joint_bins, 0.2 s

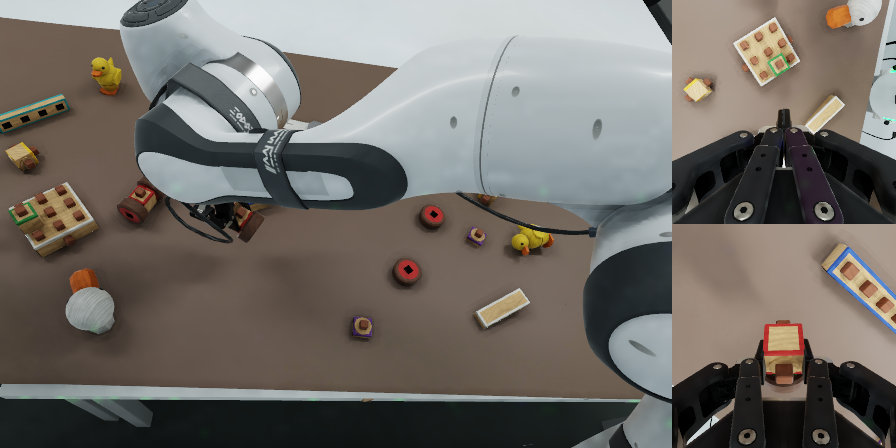R joints 35 23 20 -95 -14 106 -2, 386 61 110, -5 -21 -98, 88 -47 6, 32. L joints -3 -19 14 -128 -9 98 96, 401 470 230, -13 -27 -95, -97 -14 17, 0. Camera 8 11 714, 52 -15 -84, -2 -99 16

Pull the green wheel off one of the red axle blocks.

120 120 121 127 158 137 175 0 128 129 128 128 127 128 126 118
